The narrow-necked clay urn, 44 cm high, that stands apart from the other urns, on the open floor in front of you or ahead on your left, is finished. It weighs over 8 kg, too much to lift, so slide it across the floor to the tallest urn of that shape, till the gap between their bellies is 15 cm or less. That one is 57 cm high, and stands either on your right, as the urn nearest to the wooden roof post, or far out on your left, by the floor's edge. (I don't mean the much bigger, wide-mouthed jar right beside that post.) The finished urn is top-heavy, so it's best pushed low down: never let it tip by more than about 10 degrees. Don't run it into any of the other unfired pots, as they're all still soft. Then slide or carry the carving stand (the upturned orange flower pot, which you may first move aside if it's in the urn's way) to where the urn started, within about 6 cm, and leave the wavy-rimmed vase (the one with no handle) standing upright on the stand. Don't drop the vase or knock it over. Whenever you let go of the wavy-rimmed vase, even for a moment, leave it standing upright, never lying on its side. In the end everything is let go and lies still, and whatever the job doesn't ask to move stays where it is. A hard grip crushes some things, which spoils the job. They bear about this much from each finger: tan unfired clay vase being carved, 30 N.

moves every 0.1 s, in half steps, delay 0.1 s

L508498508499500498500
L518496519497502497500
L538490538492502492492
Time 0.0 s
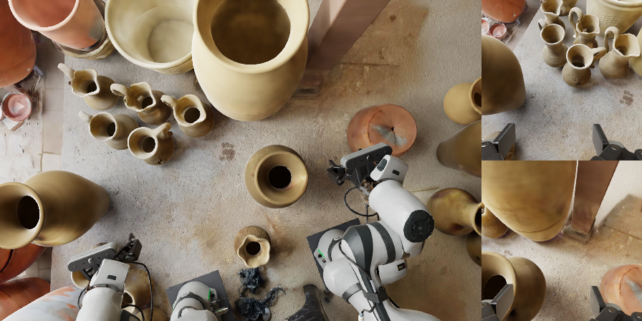C588 R570762264483587546594501534089e607721117 L403761202483587546594500535090e468720066

L557482560488504489492
L559480562489504487492
L565478570487504486494
L570480573485504484494
L568482566487504484494
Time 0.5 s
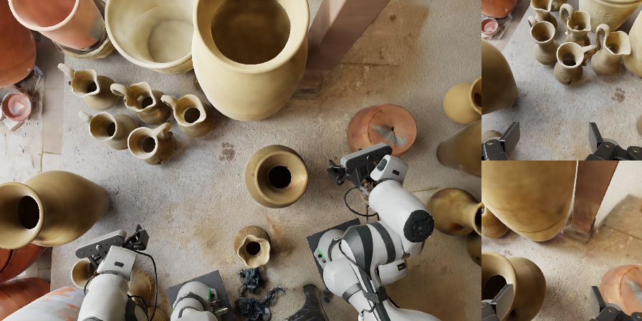C588 R570762264483587546594501534089e607721117 L411760210487590543594498533079e464714070

L574482568485504486494
L578482567485504486494
L574484560487504486495
L580484561487504486500
L584486560487504486500
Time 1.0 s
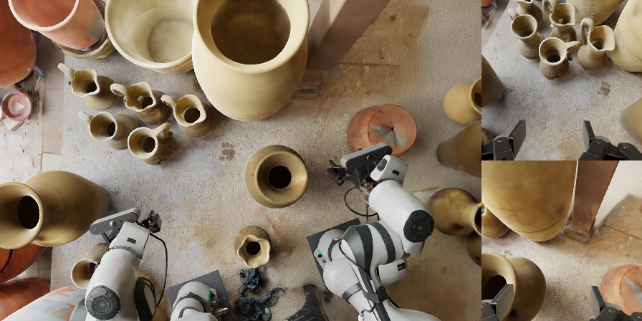C588 R570762264483587546594501534089e607721117 L422758220494593536595495531070e459706080

L579488555488504489500
L585490554488504489495
L590492553486504490495
L591492549486504490495
L595494548486504490500
